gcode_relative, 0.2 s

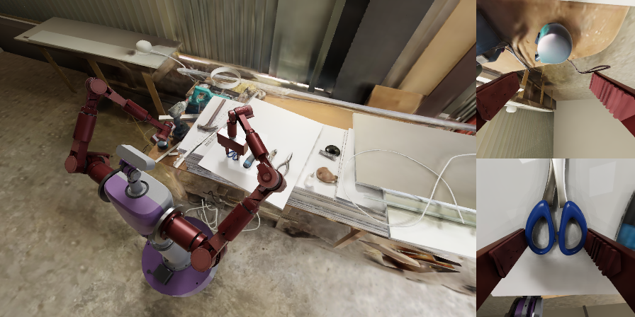R 479 -157 260, 0 0 -100, 1 -100 0, 65. L 415 388 116, 6 58 -81, -100 9 -1, 85. Camera -90 -563 1241, 47 31 -82, 55 -84 0

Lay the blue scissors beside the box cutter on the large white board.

T1 G91 G1 X0.7 Y-0.6 Z-3.5 A0.0 B0.0 C0.0 S23.5
T2 G91 G1 X0.0 Y0.0 Z0.0 A0.0 B0.0 C0.0 S85.7
